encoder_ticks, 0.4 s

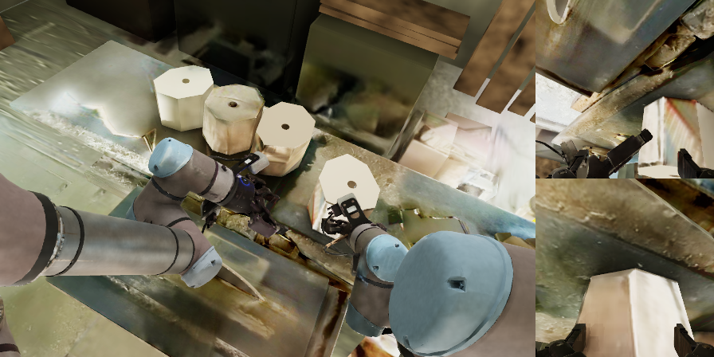R joints 90 -64 134 -204 -83 -7, 574 -180 65, 69 13 -71, -18 98 0, 88. L joints 53 -71 126 -190 -119 15, 480 -9 160, 20 -76 -62, 92 37 -15, 88. Camera 18 -4 868, 62 5 -78, 22 -97 11
3077,1319,3574,-275,1105,1972,88,2648,1236,3482,-109,699,2224,88

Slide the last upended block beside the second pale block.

3092,1346,3511,-242,1096,1982,88,2648,1236,3480,-107,698,2224,88
